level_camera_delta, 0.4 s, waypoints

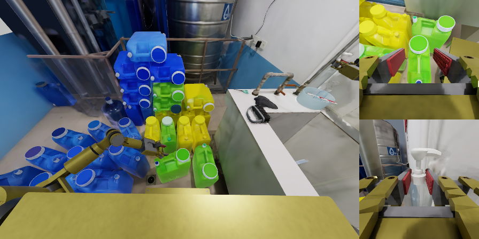R 913 257 687, 20 4 98, 98 -1 -20, 29. L -86 752 367, 59 78 22, 32 3 -95, 58. Base. Camera 1317, 1 75 66, 100 -2 0

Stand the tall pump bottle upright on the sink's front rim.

R491370438525492496484 L500500500500500500501 B500500500
